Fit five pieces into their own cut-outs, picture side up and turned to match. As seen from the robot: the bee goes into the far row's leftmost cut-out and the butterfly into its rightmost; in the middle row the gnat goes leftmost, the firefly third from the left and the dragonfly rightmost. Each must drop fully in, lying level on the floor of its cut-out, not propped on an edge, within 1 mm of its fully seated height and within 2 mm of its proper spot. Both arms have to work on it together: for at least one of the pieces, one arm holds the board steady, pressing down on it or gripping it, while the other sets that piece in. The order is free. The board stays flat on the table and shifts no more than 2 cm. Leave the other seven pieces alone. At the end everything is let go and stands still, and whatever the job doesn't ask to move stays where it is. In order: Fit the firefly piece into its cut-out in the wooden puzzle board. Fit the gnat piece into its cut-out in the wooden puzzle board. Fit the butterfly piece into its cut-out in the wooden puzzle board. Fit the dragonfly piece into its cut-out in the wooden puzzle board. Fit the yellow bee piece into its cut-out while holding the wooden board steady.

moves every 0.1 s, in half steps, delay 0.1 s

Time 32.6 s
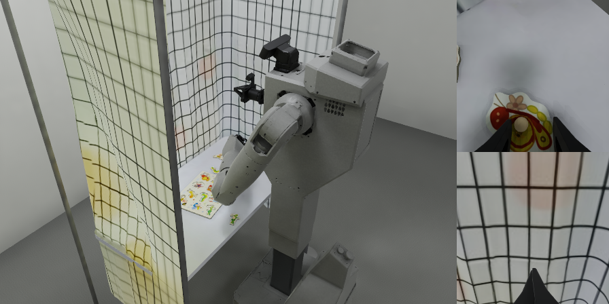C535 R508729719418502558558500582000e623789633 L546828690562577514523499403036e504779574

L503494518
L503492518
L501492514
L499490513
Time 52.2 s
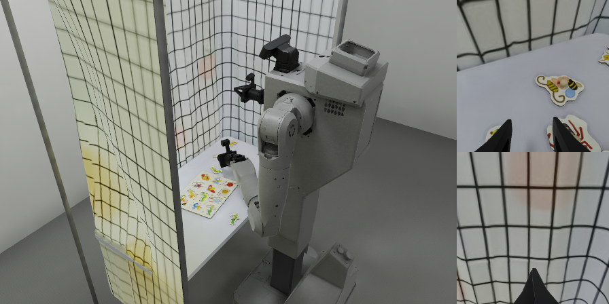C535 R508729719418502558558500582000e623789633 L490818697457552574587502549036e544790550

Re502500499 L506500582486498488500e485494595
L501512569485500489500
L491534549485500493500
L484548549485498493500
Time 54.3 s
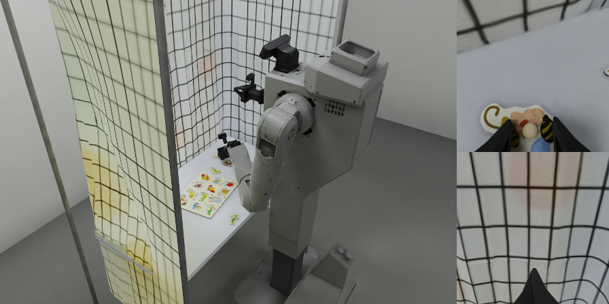C535 R508729719418502558558500582000e623789633 L490828716463564567587499549036e535787574

hold
L500500500498498501464
L500500500498500501464
L502500503500500500478
L502498503500500500490
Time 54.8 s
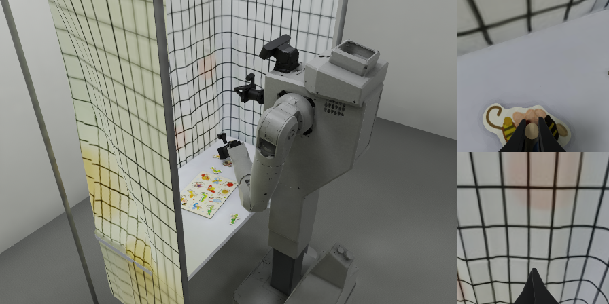C535 R508729719418502558558500582000e623789633 L489828716462564566587500550011e535787574

L504498502499500498490
L501500502500500500490
L500494500
L500486500
L496470491503506500490
L493454483507512502490e459504461
L481450460511522505490e429504426
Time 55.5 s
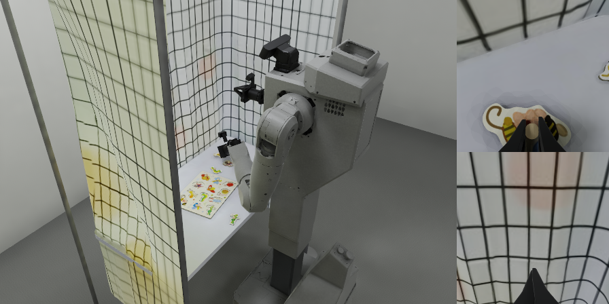C535 R508729719418502558558500582000e623789633 L491820716466561572590499544011e530787569

L465458439511530509490
L452466417514536509490
L456474416516538508490e392482378
L469480431512534506490e413480400
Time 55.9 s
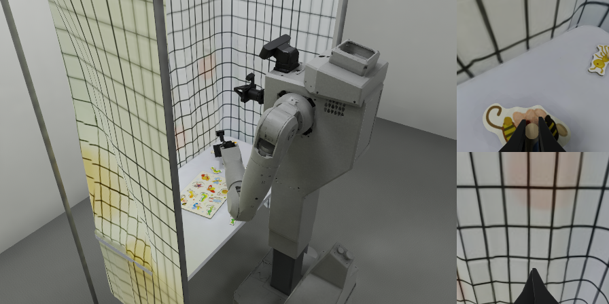C535 R508729719418502558558500582000e623789633 L486815705479554582597499525011e516786554

R499506496 L469484426511536505490e414472402
R499506496 L470490438508528504490e432474423
R500512493500498500500e519498499 L463492433508528504490e432468423
R501510494e518498501 L475496449507522502490
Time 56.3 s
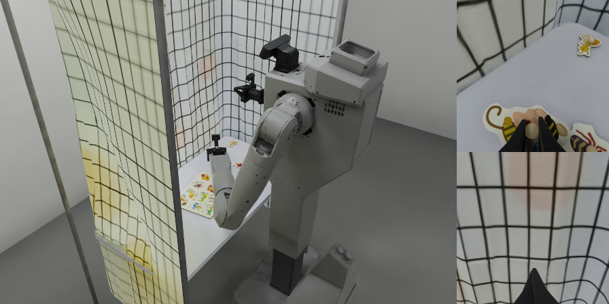C535 R508728719419501558558500581000e624789632 L482813695495548587600500506011e505782541

R496532478499494498500 L471496440506526501490
R496528481 L477500452503520500490
R494546472496492495500 L471496437506530501490
R493568456495488494500 L460498415506540501490
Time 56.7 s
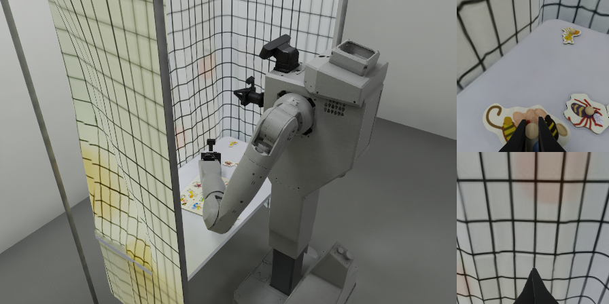C535 R507734714416502554554501584000e630788629 L480811684516543589598499483011e492774529

R490588438495486489500 L450500393503548500490
R487612425491482484500 L428506384498546504490
R489612427491482481500 L432504389496546505490
R489614424490482480500 L443500398495546506490e452452471
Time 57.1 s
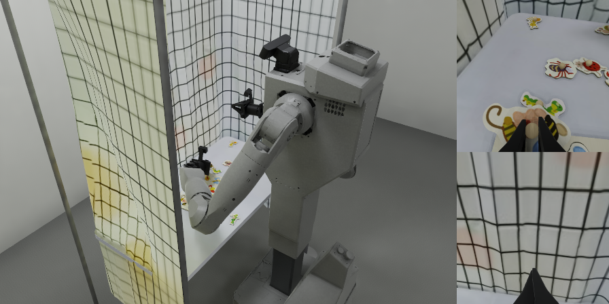C535 R504754700411514543544501590000e639785625 L471812662546544577586499449011e481765520

R490618421491484477500 L450500400492546506490e460460482
R488620419490482475500 L451502405491544509490
R490620421491482474500 L451504402490544510490
R491620423492484471500 L445508401489544515490
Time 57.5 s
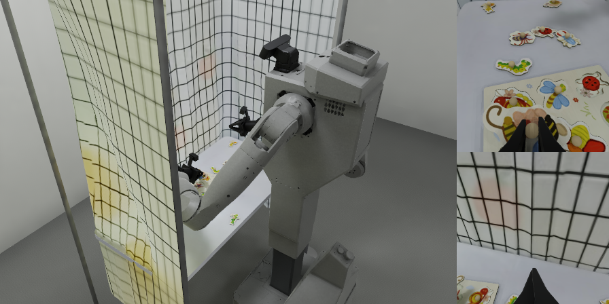C535 R501776684410530531533501594000e646782623 L465812643567550555564499423011e473757518

R491620423490484470500 L445510404490542517490
R490622421490484470500 L453518415490538517490
R489620427493484470500 L459526423490536517490
R490616435494486472500 L468530439492526513490
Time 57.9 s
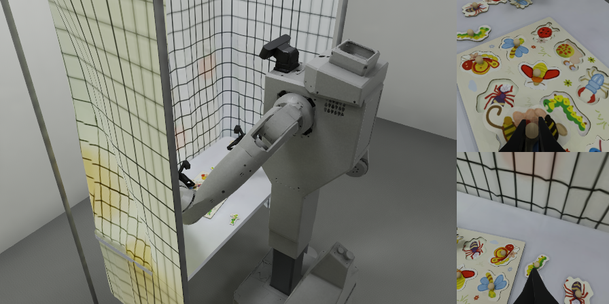C535 R499800668416550519522501597000e647782624 L456816626572561533541500409011e468752518

R490606445495486476500 L474528454496516508490
R492588459498490484500 L481526467498508504490
R495578469499494488500 L484524475
R496556478500496493500 L485518483
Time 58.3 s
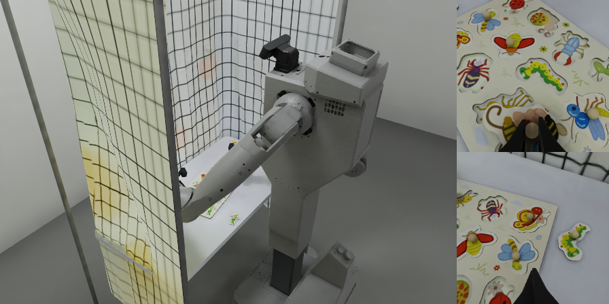C535 R498815660420559512516501599000e646783625 L453820621572563528536500407011e467751518

R497540485 L488516487
R496522491 L489514491e490488503
R497514492 L491512494e486486505
R499510496 L487506499
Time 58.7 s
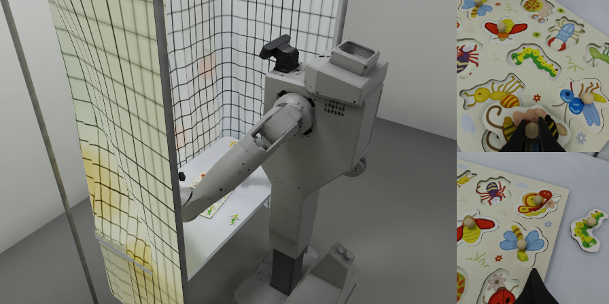C535 R497821659421561512515501599000e645783625 L453825618573563525534498406011e466750519

R499506496 L477496502
R499504498 L482498503
L491502501
L496502501
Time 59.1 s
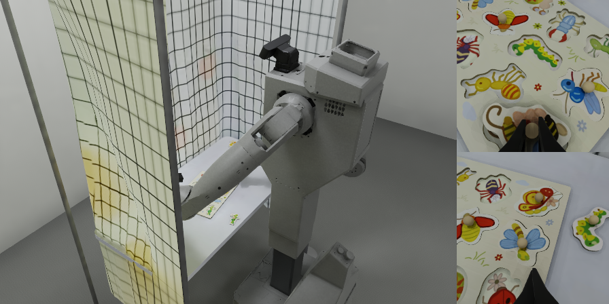C535 R497822658421561512515501599000e645783625 L448825617572564527536499407011e465749520

Le493492500
Le493492500
L498496504
L495494504
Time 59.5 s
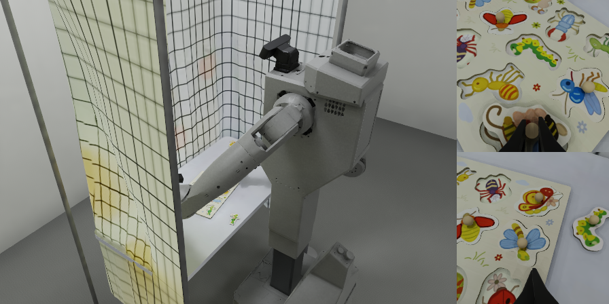C535 R497822658421561512515501599000e645783625 L449825618573564526535499406011e465748520

L497498502
hold
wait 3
R497508500
R494516499
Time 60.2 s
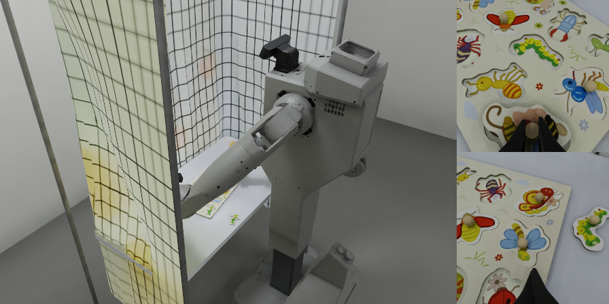C535 R497823658421560512515501599000e645783625 L449825618572564527535500406011e464748520

R497524500
R498522501
R498518501
R500512503
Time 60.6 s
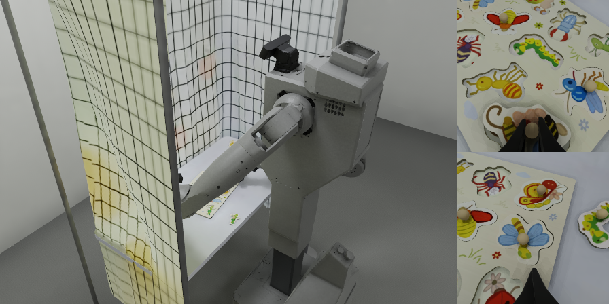C535 R497827658421561512515501599000e644783625 L449825618572564527535500406011e464748520

R501508502
R504510499
R507514500
R511518502
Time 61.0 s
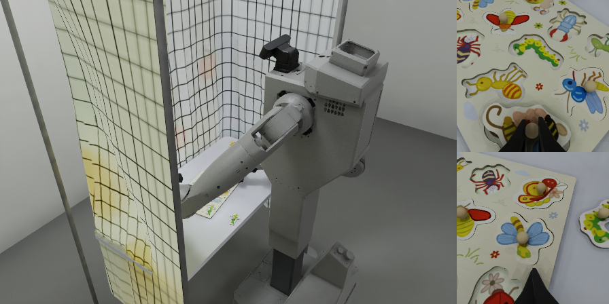C535 R496827658420559512515501599000e644783625 L449825618572564527535500406011e464748520

R510514500
R509514499
R509512499
R509512499
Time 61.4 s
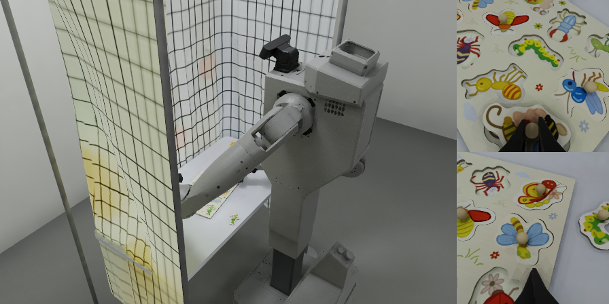C535 R496827658420558512516500599000e644783625 L448825618572563527535500406011e464748520

R508514497
R508512497
R509512499
R508512497
R506510498
R506510498
R506508498
R505508496
R504508499
R504508499
R504508499
R504508499
R504508499
R503508498
R505508496
R504508499
R504508499
R504506499 L495500496
R504508499 L491502494
R503508498 L487504492500498500490
R503508498 L489502491
R504508499 L494502495
R504506499 L498504497
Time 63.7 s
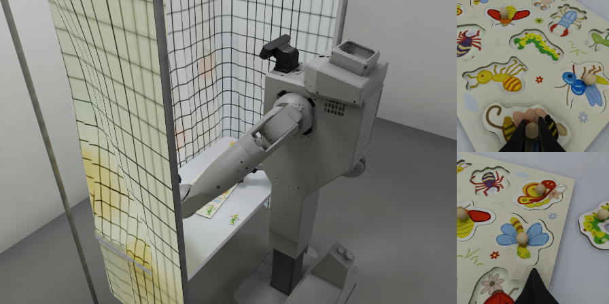C535 R496827658420558512516500599000e644783624 L447826617572563528536500407011e464748520

R504506499 L499506498e492490499
R504506499 L502510499e491490501
R505508496 L499508498
R503508498 L494500499
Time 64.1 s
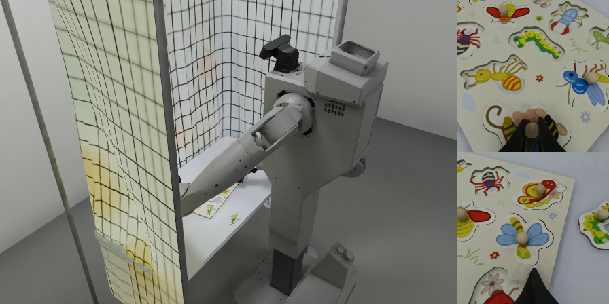C535 R496827658420558512516500599000e644783624 L446827617572563528536500407011e463747521

R504508499
R504506499
R504508499
R504506499
R504506499
R503508498
R503508498
R504508499
R504506499
R504508499
R504508499
R504506499 L500500500500498500526
R503508498 L500500500500498500526
R503508498 L500498500500500500521
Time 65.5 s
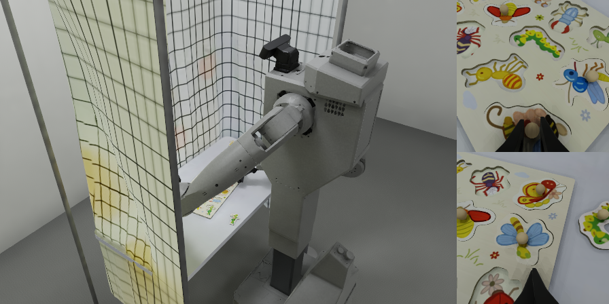C535 R496827658420558512516500599000e644783624 L446827617572563528537500407032e463747521

R504508499
R504508499
R504506499
R504508499
R502502499 L499494498
R499496498 L500486500
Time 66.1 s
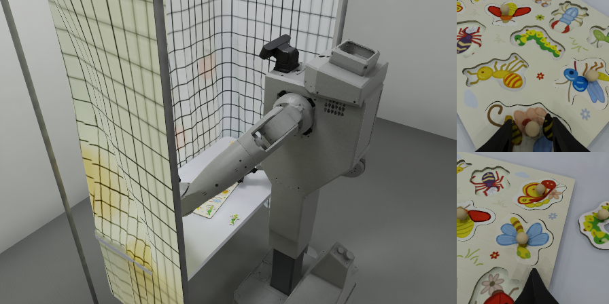C535 R496827658420558512516500599000e645783624 L446827617572563528537500407035e463747520

R501478504500502500500 L502472506500500497500
R505462511501502504500 L505458514502500493500
R507442517502504513500 L503452520506500491500
R505426524504506519500 L501454522506500491500
